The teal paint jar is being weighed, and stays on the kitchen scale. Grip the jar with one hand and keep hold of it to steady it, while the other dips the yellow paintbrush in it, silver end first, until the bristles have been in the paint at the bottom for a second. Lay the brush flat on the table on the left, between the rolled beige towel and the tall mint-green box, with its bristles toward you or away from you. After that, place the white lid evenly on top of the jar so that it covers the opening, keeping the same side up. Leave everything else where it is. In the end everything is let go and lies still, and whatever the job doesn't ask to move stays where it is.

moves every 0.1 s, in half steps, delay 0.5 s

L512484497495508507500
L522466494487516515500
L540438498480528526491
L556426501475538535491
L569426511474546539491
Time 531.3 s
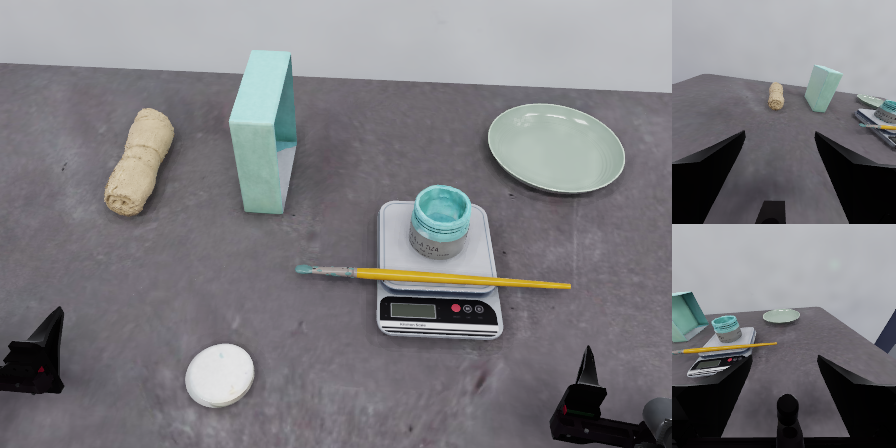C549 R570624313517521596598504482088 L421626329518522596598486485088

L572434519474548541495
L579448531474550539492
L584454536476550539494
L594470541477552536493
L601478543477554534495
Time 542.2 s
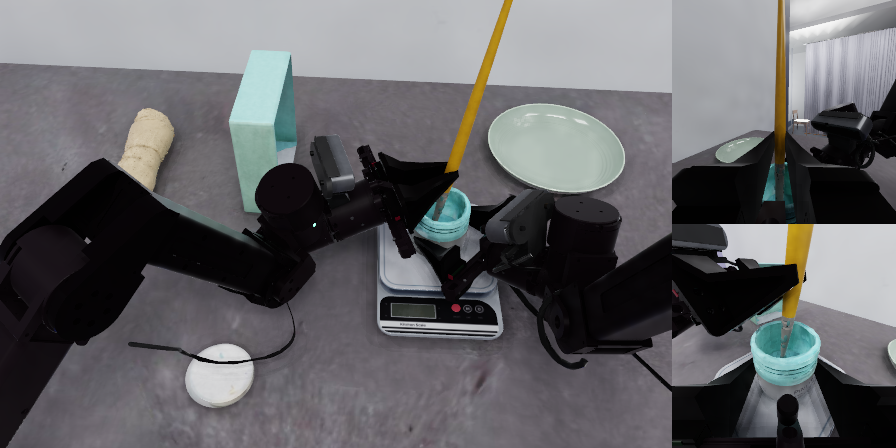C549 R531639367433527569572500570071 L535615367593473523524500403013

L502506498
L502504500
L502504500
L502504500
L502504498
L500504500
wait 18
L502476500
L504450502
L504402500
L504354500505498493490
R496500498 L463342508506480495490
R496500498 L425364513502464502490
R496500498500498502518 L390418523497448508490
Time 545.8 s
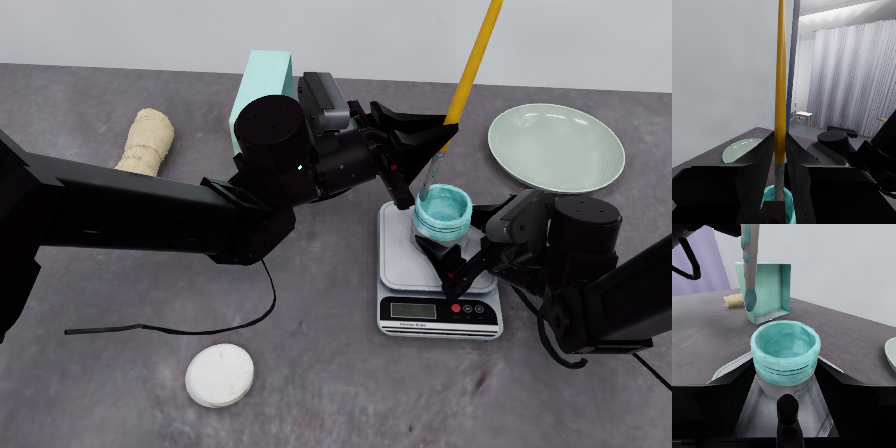C549 R532639368434528570573500568073 L529596366594486532532493405013

R553474441 L366492527490444517490
R569470425 L368496527486444519490
R547466409498494496500 L376502524482448518490
R518468400493492491500 L380508524477450516490
R459478406484488481500 L390518525471454515490
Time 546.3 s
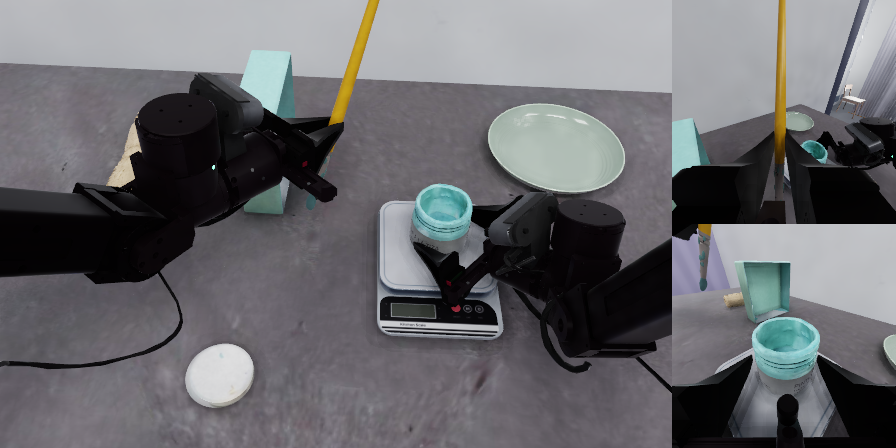C549 R533639366434528570573500568087 L499601370572512569570492429013

R423490415478486476500 L400516526469458513490
R400500425475488472500 L418524528467464511490
R401506433475490472500 L431538531463468512490
R400508443475492472500 L447550535459474510490
R399506452475492472500 L459556538459478510490
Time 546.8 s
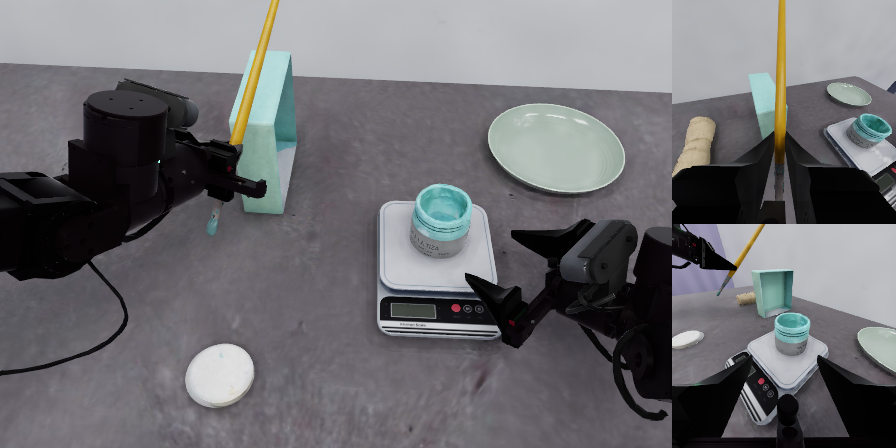C549 R543631347434531568572499570087 L470613373537545582592498460013

R396506462475494470500 L478562540459486508490
R394510466475494470500 L488566541460490506490
R393516474477494470500 L496544537474492503490
R392518480477494470500 L497522532488494501490
R392524488479494474500 L501492532
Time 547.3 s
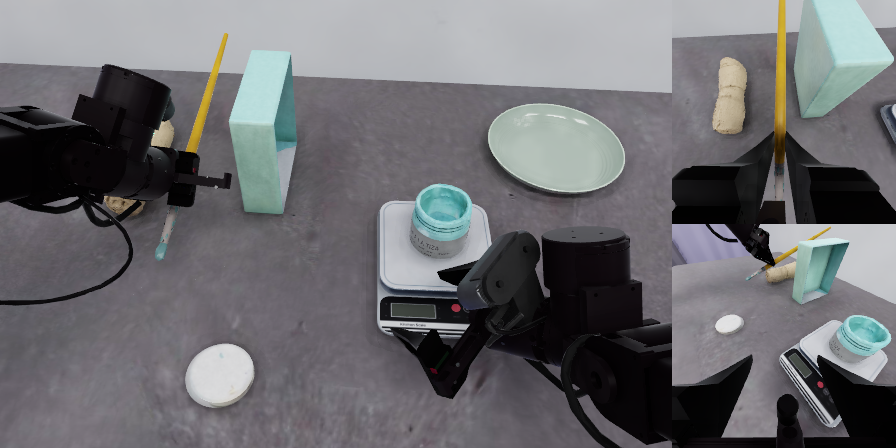C549 R519630331436556553562497578087 L452630376510579561598500483013

R395530492482496476500 L505476534514498499490
R401542497484496481500 L505470536518498498490
R406548505489498485500 L506470538518498498490
R434540506493500491500 L505470536518498498490
R459528508 L505470536518498498490
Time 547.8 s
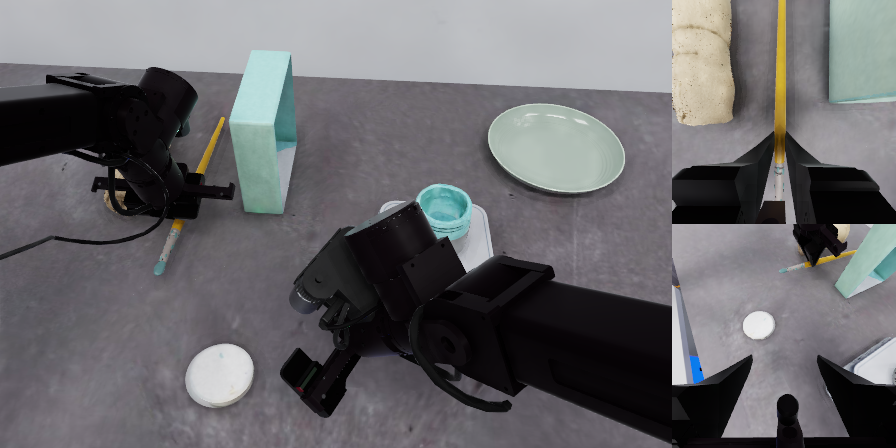C549 R492633324448578535554498584087 L449648378503595530599501488013

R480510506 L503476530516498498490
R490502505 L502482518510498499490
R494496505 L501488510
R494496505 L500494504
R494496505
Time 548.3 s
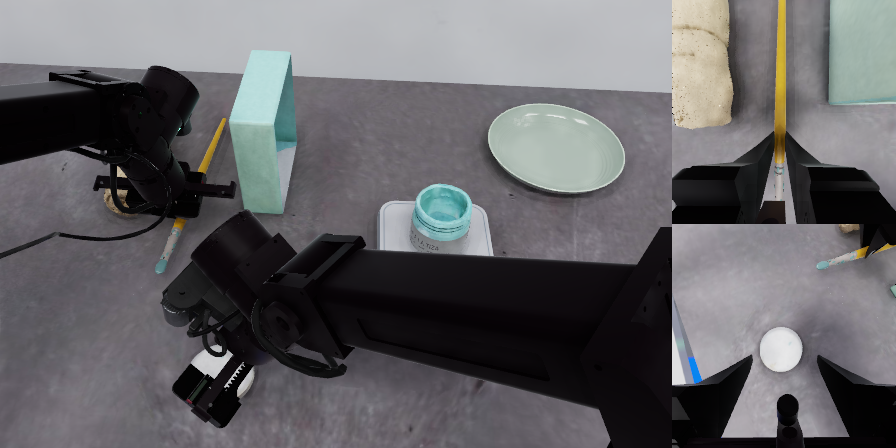C549 R471643324458587524550500587087 L449647379503595531599501488013

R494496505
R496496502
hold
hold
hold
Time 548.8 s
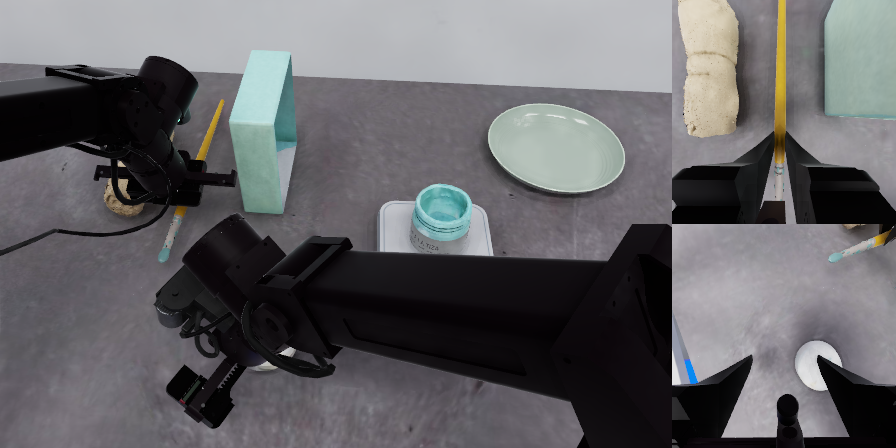C549 R470644324459588524551500586087 L449645382503593536599501489013

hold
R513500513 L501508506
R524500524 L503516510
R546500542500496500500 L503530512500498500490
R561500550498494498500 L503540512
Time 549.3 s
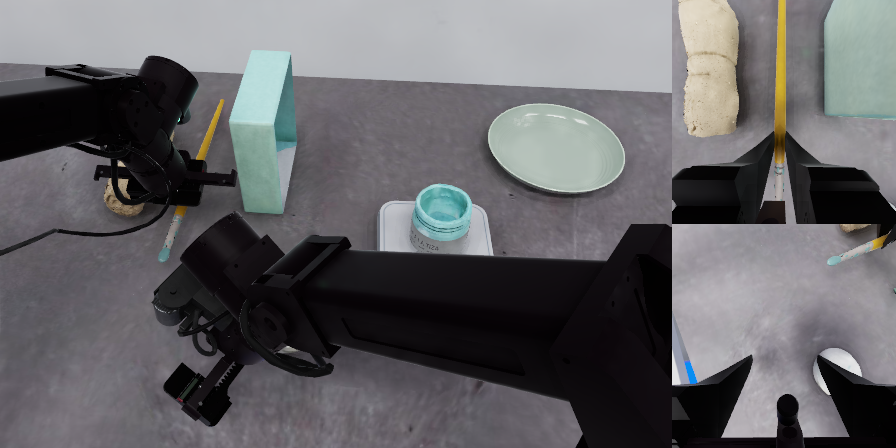C549 R469644325458587525551500586087 L449645382503593536599501489013

R569500550498494498500 L503540510500496500490
R569500544498492500500 L503540506
R549498527498492502500 L500530502
R534498515498494502500 L500526498
R512500499498494500500 L498516498
R503500492 L498514496
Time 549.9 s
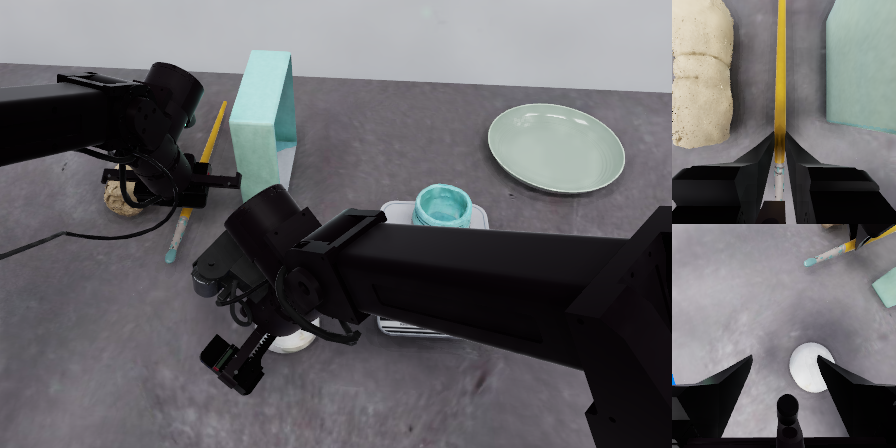C549 R478644334459588525551499586087 L450649385503593537600501490013

R501500492 L498512496496500502523
R499500494 L498512496496500502523
R499500492 L498510496496500502518
R499500492 L497510494
R499500494 L500508496
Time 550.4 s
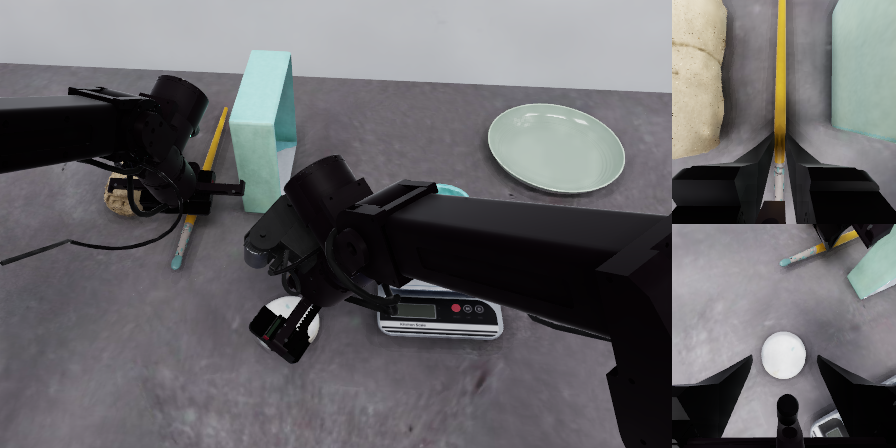C549 R487644340458587525550499587087 L450652386503593537600500491013

R502500496 L500504498
hold
hold
hold
hold
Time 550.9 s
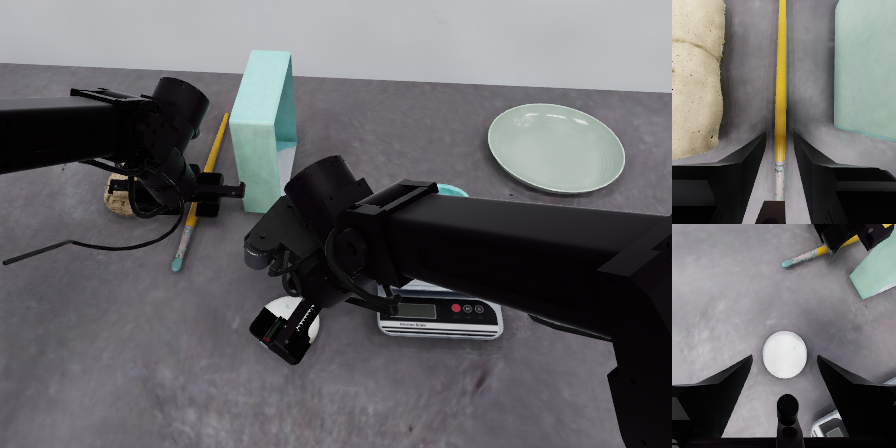C549 R487644340458587524549500587087 L450653385502593537600501491034

hold
R496508504 L499476494
R493518507 L499452486
R491532509 L496420454504500498500
R491536509 L491402429506500497500
R493538507 L471402412518504494518
R496538504 L453412412529508491518
R496528504 L440424415543512488529
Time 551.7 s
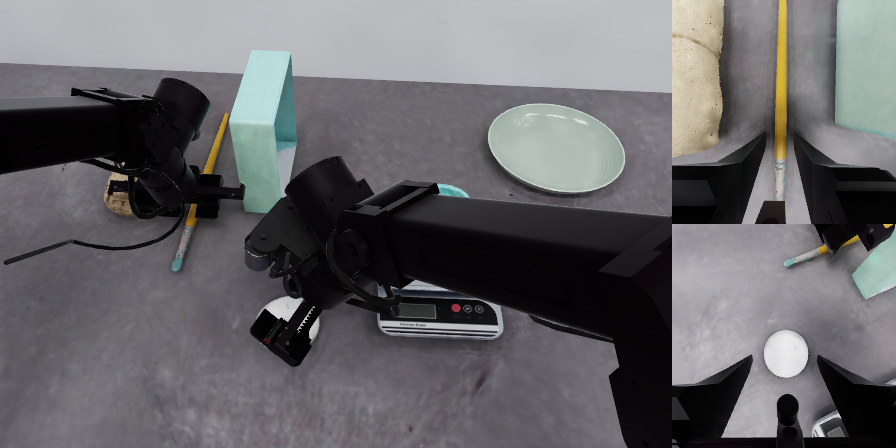C549 R487645339458588523548500588087 L450652384502594535600502491034

R496518504 L438432420553516487520
R498510504 L444454419557516490529
R500506502 L450468422560516492520
R500504502500500500463 L467482445548512495511
R498504502500500500463 L481486466538510496500
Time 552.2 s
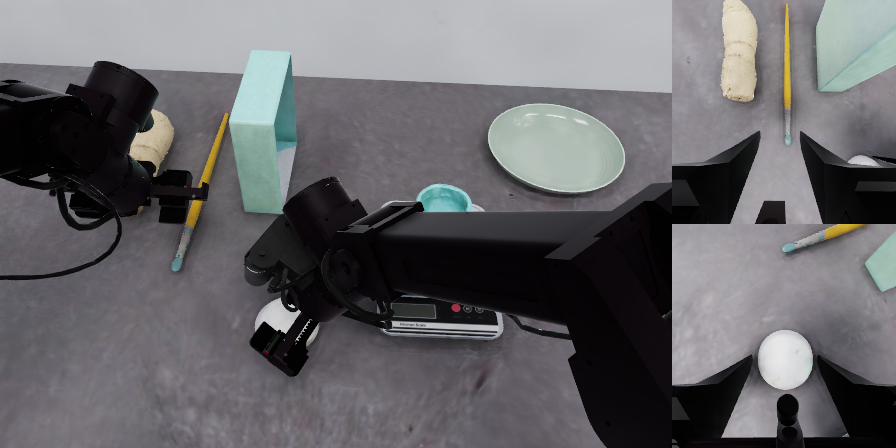C549 R486652340458588523548501588087 L444632366506588547599499489054

R498504500500500500474 L495490486522508498500
R498504500500500500474 L502490498510506499500
R500504502500502500474 L504490504506504497500
R500504500 L504492502
R502504500 L504490502
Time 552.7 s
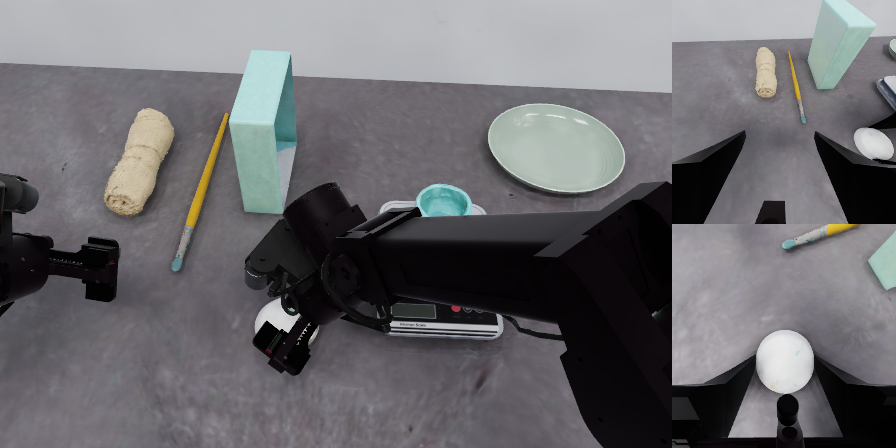C549 R486654340457588523548500588077 L430625347515564576598500480087

R502504500 L504492500
R502504500 L504496500
R502504500
R502504498
R502502498
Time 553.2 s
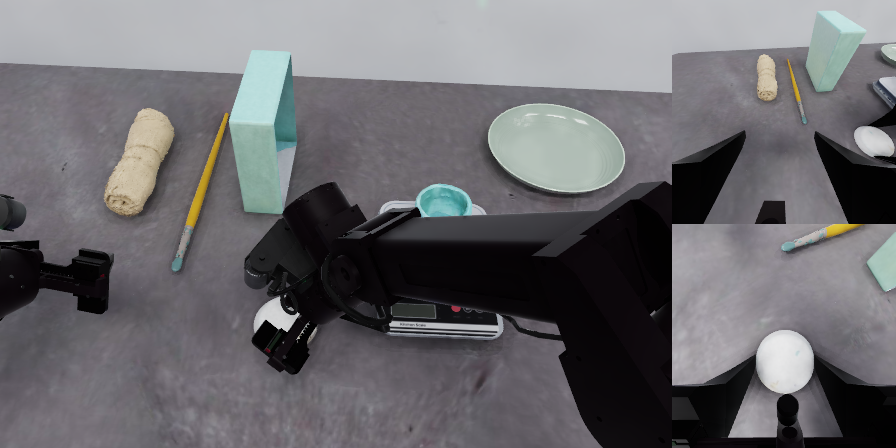C549 R485654341457587524548500588077 L429624346517559579598501478087

R504478502
R506454503
R519412510
R528374519
R550370523504502504490
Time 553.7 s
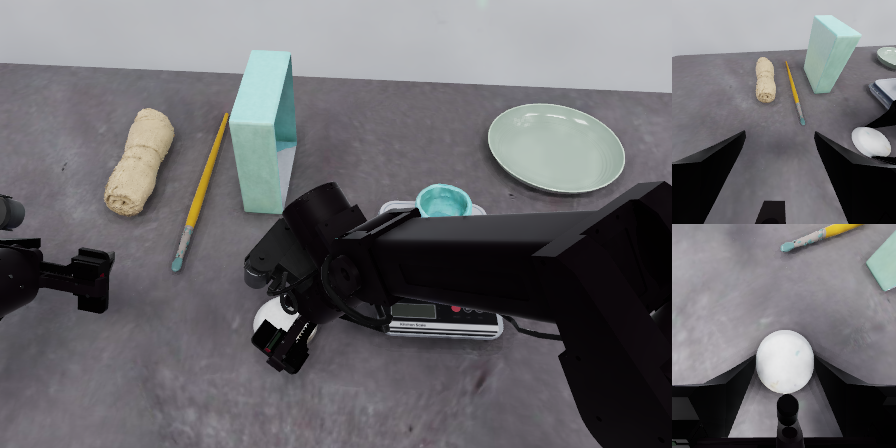C549 R485654341457587524549500587077 L430624346518558579597500478087

R566384518500502502490
R588414520498512502490
R605432524500518502490
R615452527500526502490
R617462525502528504490
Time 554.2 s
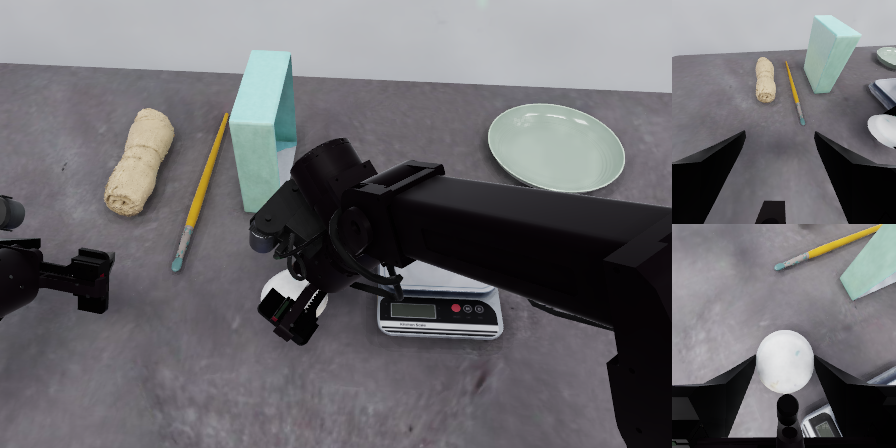C549 R490639343459588524550500587077 L430624346518558579597500478087

R614472519502530504490
R612478515502530504490
R581482508502522504490
R555486505504516504490
R520486500504506504490
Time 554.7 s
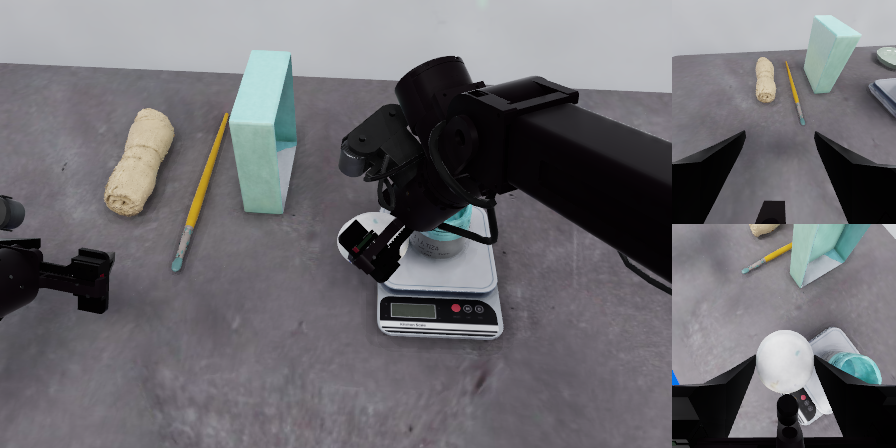C549 R514623350464588530563500577077 L430624346518558579597500478087

R502484502
R496484504
R496484504
R496484502
R496484502
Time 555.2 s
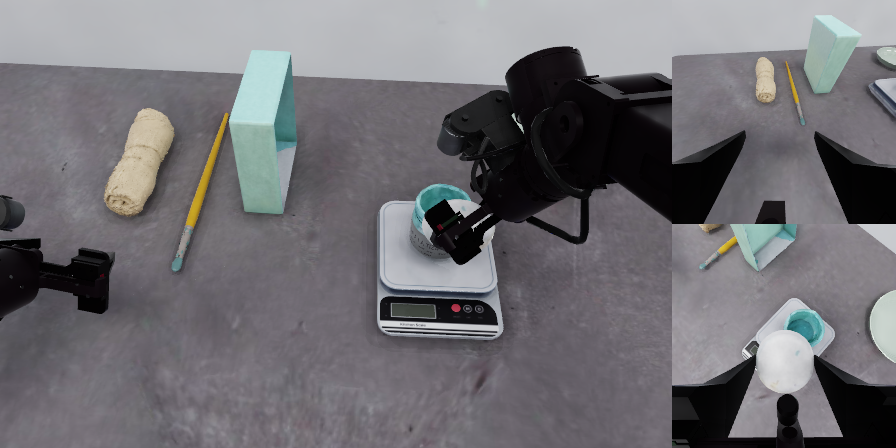C549 R535622352470588536578500563077 L430624346518558579597500478087

R496488502
R498492502
R498496502
R500496502
hold
hold
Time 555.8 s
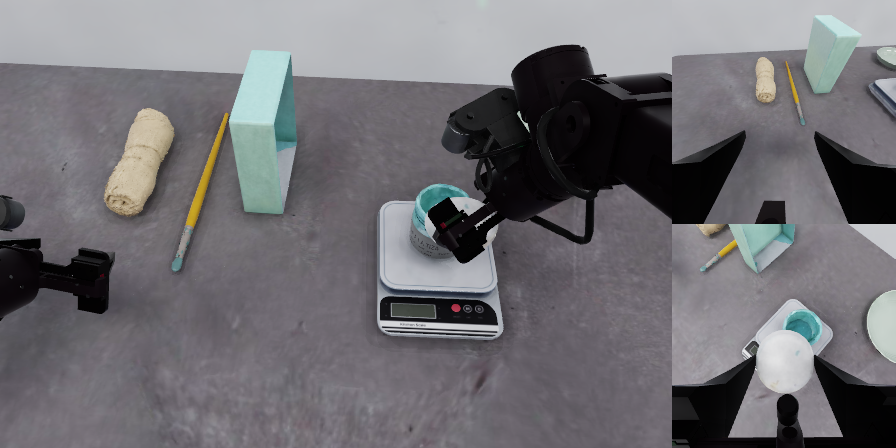C549 R535621352470588537578500563077 L430624346518558579597500478087

hold
hold
hold
R499500512
R496500524
R496506539
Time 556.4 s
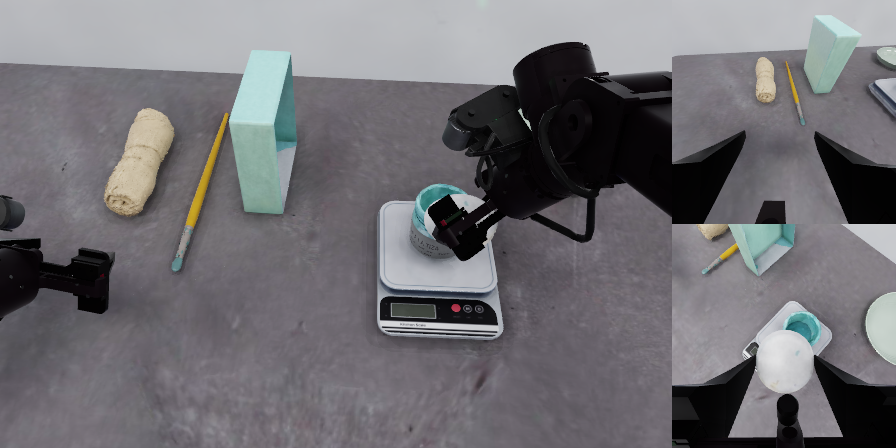C549 R535620352469587538578500563077 L430624346518558579597500478087

R496510545
R497516549
R496522547
R499532528
R499538512
R500532504
R500526502
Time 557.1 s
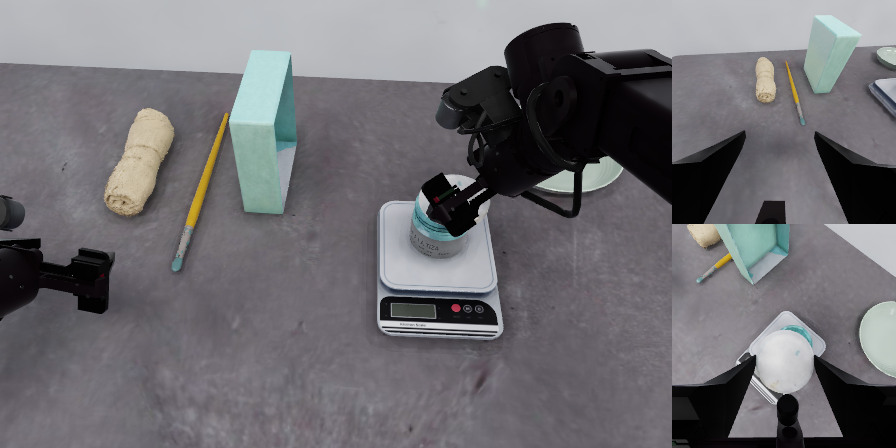C549 R534620361469587539578500563077 L430624346518558579597500478087

R500516500
R500512500
R500512498498500498514
R500512498498500498512
R500512498496500498510
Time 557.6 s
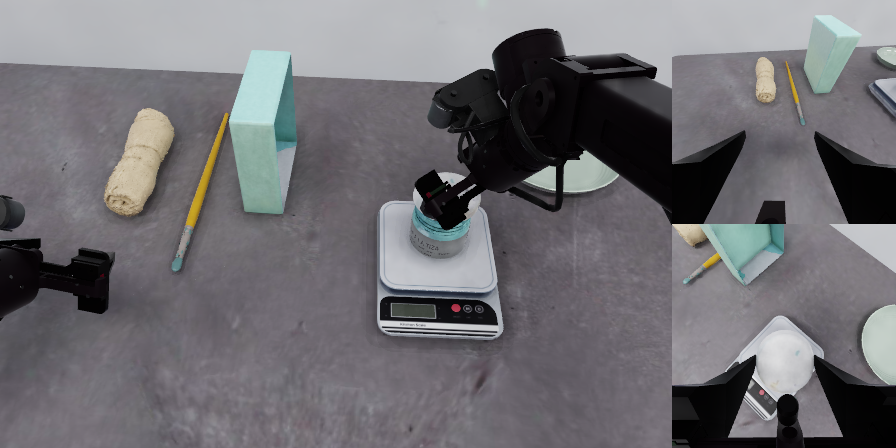C549 R533625366469587538578500563077 L430624346518558579597500478087

R500510498
R500508498
hold
hold
hold
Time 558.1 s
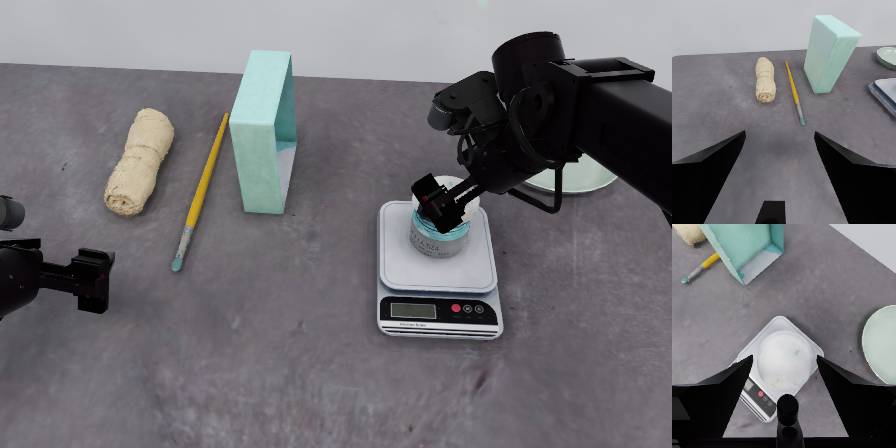C549 R533626366469587539578500563087 L430624346518558579597500478087

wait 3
R504482498
R506462495
R522444474
R538436452502498502500
R554450436507500507500
R557470428509498513500
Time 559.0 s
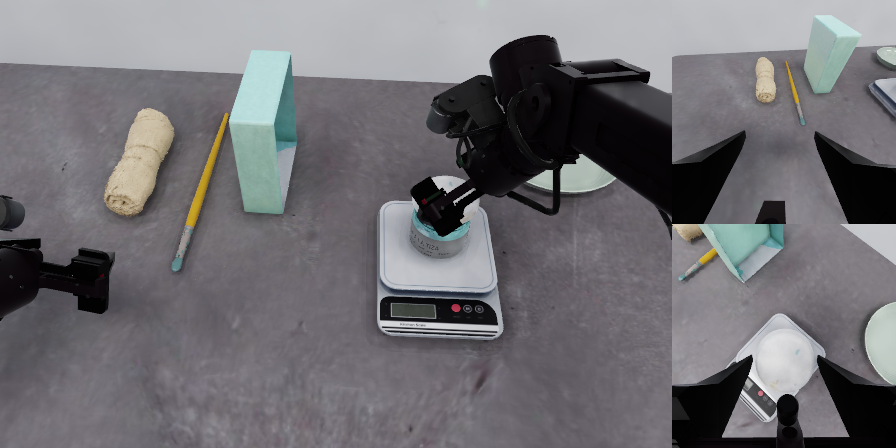C549 R534627366469588537578500563087 L430624346518558579597500478087

R557486426516498517500
R551488429522496518500
R535490444521496514500
R520494462519496510500
R504496483513496507500
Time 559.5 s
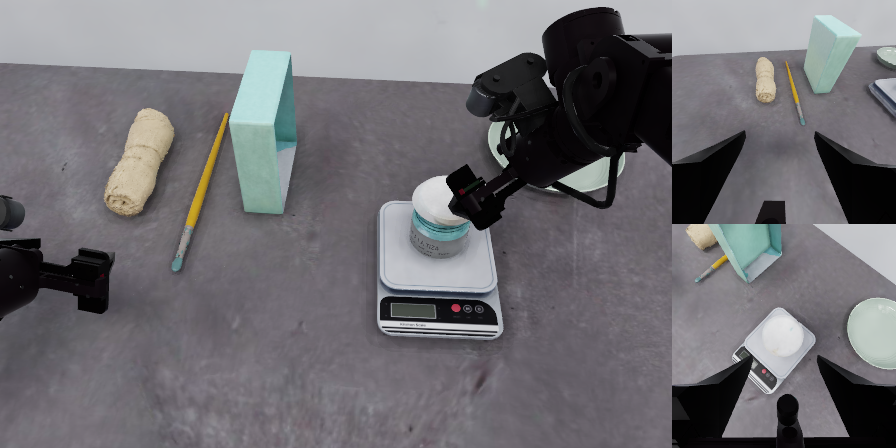C549 R542616357468586540579500562087 L430624346518558579597500478087

R499496494506496503500
R496494500504496502500
R496496498
R496496498
R496496498
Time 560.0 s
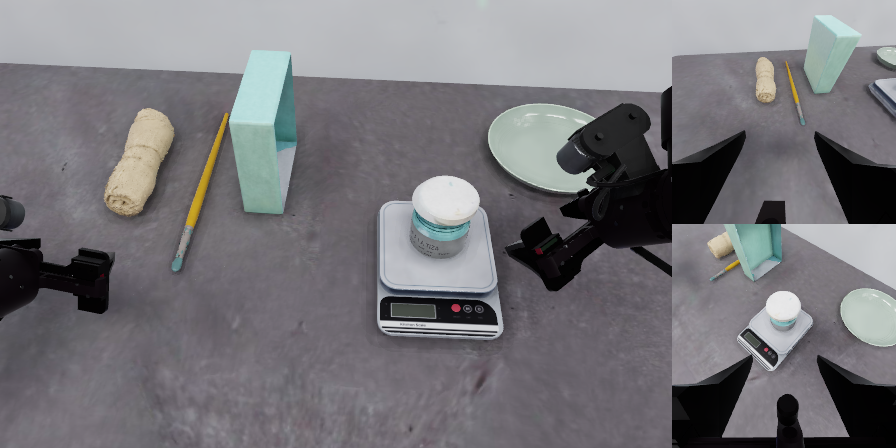C549 R552615343461577550579501561087 L430624346518558579597500478087

hold
hold
hold
hold
hold
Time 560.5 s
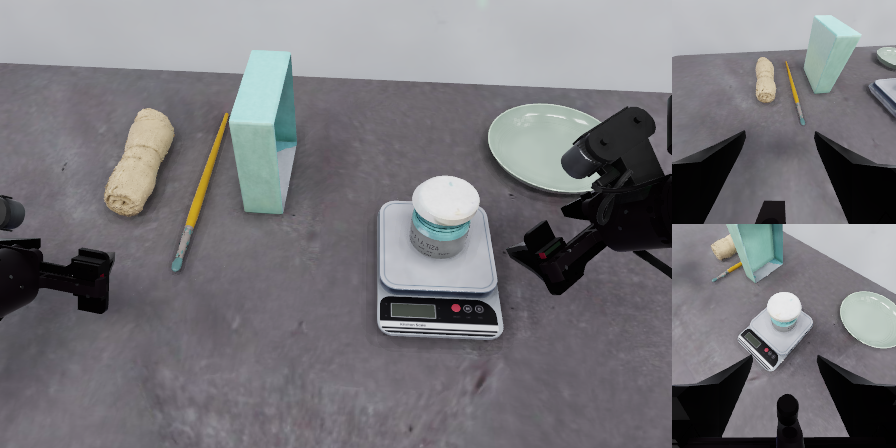C549 R552614343459576550578500563087 L430624346518558579597500478087

hold
hold
hold
hold
hold
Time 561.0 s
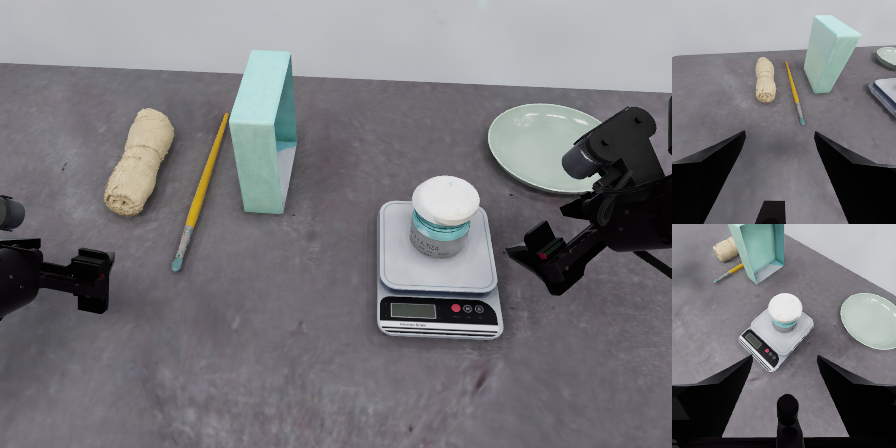C549 R552614343459576551578500563087 L430624346518558579597500478087

hold
hold
hold
hold
hold
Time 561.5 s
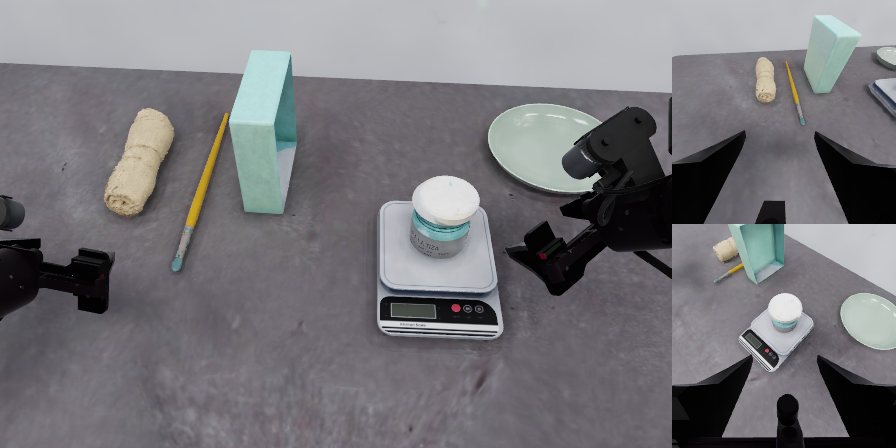C549 R552614343459576551578500563087 L430624346518558579597500478087

done
